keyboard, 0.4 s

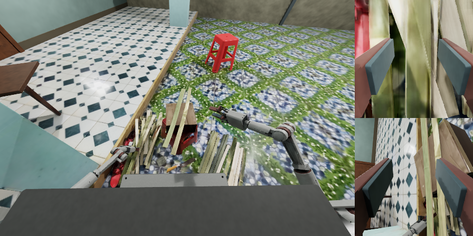R 213 517 454, -55 42 73, 49 86 -12, 45. L -345 993 438, 9 89 45, 99 -1 -17, 47. Base. Camera 1093, 1 79 62, 100 -2 0

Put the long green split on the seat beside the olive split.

L> a1 f8 j1 z2
